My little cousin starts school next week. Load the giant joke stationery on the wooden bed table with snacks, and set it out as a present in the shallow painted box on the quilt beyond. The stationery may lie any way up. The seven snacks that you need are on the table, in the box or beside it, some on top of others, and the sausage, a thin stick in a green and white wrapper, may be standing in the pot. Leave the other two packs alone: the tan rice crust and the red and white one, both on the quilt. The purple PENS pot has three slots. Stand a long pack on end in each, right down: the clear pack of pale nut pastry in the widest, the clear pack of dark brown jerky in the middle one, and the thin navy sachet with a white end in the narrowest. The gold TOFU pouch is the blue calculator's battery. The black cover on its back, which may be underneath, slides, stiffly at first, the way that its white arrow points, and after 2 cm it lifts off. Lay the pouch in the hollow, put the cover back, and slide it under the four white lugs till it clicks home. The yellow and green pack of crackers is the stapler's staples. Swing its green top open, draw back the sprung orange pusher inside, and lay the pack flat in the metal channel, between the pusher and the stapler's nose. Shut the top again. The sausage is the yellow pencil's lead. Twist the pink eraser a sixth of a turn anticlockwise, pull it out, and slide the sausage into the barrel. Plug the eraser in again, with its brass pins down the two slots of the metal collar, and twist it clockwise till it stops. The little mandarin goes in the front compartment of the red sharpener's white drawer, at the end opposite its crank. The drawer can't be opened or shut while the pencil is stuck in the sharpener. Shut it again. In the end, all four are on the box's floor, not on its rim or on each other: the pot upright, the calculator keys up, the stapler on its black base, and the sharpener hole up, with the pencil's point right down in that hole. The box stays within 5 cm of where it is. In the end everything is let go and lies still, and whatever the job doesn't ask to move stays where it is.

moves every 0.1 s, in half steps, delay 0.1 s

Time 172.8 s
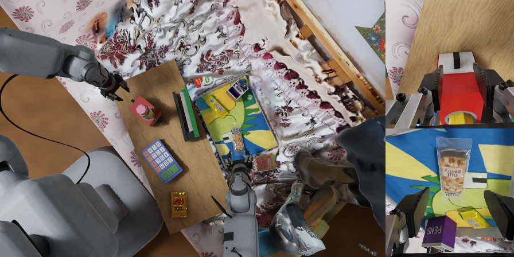C587 R544825246506584554403517484062e530701139 L435800295525595482562498578034e359658306

hold
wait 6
R501524515
R504542528
R500538523
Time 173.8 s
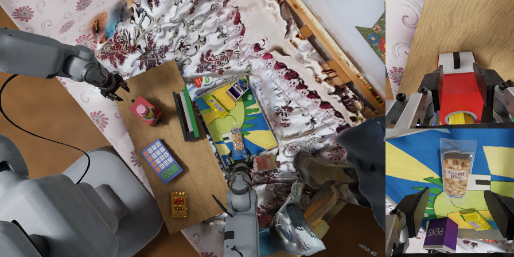C587 R545828247506584554403517484062e531702140 L435800295525595482562498578034e359658306

R502530518
R502530518
R499528520
R500516511
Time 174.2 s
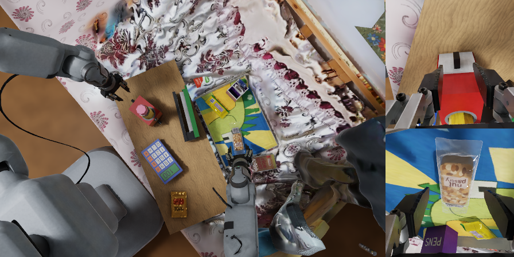C587 R545834251506584554403517484062e531707146 L435800295525595482562498578034e359658306

R500512511
R500514511
R498516511
R500514511
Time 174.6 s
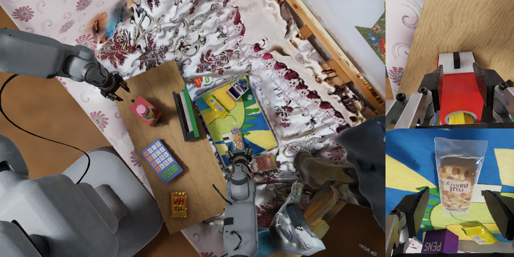C587 R546837253506584554403517484062e531709149 L435800295525595482562498578034e359658306

R498512511
R497512510
R497512510
R496510508
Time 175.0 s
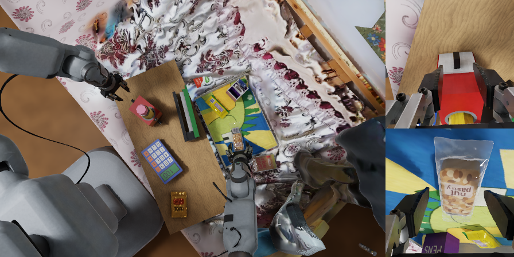C587 R546839254506584554403517484062e530710151 L435800295525595482562498578034e359658306

R496504506
R495502504
R495502504
R495502504
R495500504
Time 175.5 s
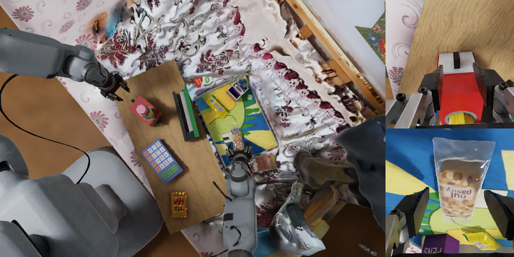C587 R546840255506584554403517484062e530711152 L435800295525595482562498578034e359658306

hold
hold
hold
R500500500500498500460
R500500500500498500460
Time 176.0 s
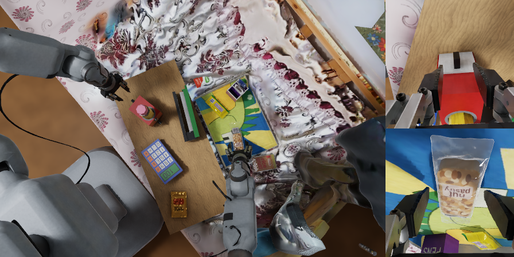C587 R546840255506584554403517484057e530711152 L435800295525595482562498578034e359658306

R500500500500500500460
R500500500500500500461
R500500500500500500462
R500500500500500500462
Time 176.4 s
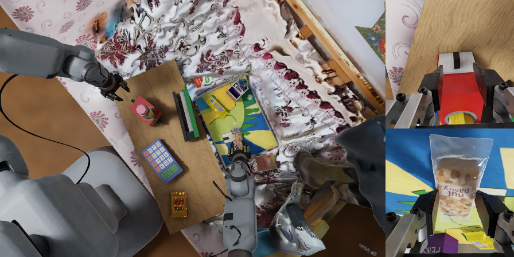C587 R546840255505584554403517483040e530710152 L435800295525595482562498578034e359658306

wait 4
R500452500
R501404502
R504374511
R499372513
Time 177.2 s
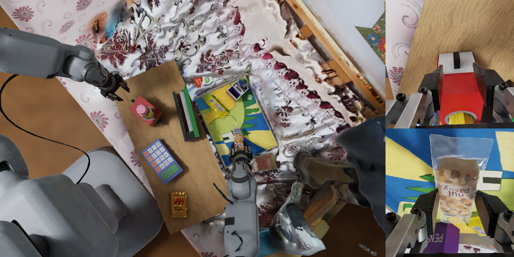C587 R546828255506585553403517484040e531704148 L435800295525595482562498578034e359658306

R497380514504510505490
R500386517506522511490e495472453
R498410518509528512490e496490461
R498430518509532514490
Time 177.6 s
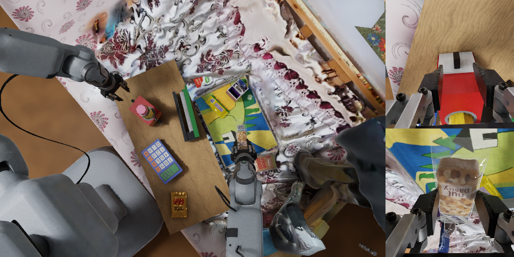C587 R546806257507584554401512495040e531696140 L435800295525595482562498578034e359658306

R494444513508532516490
R499442513508534516490
R500444513508534516490
R497446516510532516490e497484492
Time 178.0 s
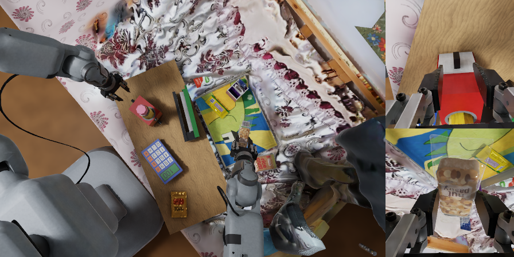C587 R545793260512582556403497524040e530695135 L435800295525595482562498578034e359658306

R499450515511532517490e499482496
R501450515508532516490
R502452516508534516490
R499448520512532515490
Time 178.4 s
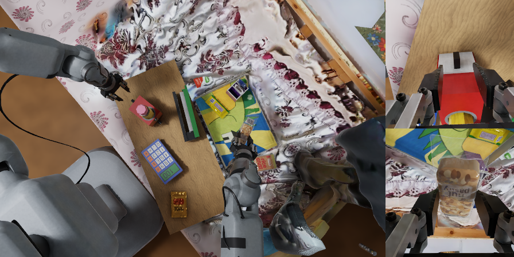C587 R545785262515580558412485544040e530693135 L435800295525595482562498578034e359658306

R499452520513532517490
R500454517511532517490
R501456519511532517490
R498458522513532517490
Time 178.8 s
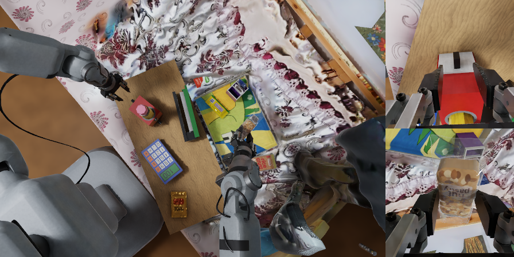C587 R545776265519578559428470563040e530693134 L435800295525595482562498578034e359658306

R496460523513530517490
R495464521513530519490
R497466520513530519490e501518504
R495468521513530519490e502520506
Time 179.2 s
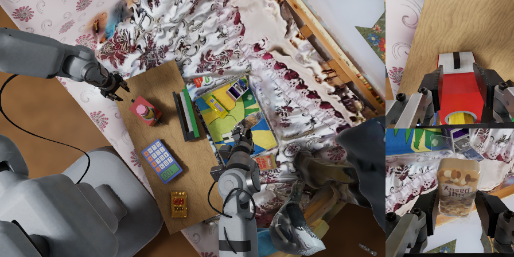C587 R544769269523575561450455574040e530693135 L435800295525595482562498578034e359658306

R494470524514530520490
R493472522513530519490
R495474521515530518490
R493476522516528520490
